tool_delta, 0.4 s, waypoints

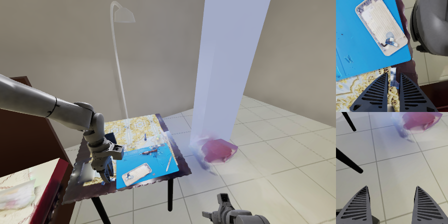R 259 861 374, 0 88 47, 100 1 -1, 119. L -292 623 429, 0 100 0, 1 0 -100, 30. Base. Camera 644, 0 49 87, 100 0 0

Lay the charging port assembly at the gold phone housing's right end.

R500500500 L499500503500500500499 B500500500
